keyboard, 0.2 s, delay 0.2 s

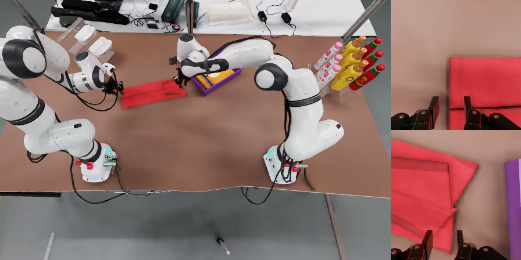R -70 1029 715, -11 99 -8, 86 13 49, 34. L -488 1049 659, 13 99 4, 96 -14 26, 32. Camera 1088, 1 93 36, 100 -1 0

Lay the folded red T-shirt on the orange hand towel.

R> a1 f5 x1 L> x1
